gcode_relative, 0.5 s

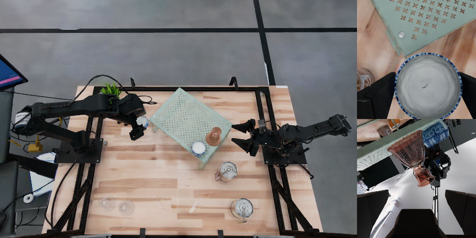R 15 -214 228, 21 98 -2, -86 19 47, 80. L 77 176 193, 17 -43 -89, -93 -37 0, 62. Camera -312 11 1056, 43 0 -90, 1 -100 0

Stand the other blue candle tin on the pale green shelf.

T2 G91 G1 X83.1 Y-105.8 Z-4.1 A0.3 B-0.1 C1.0 S21.2
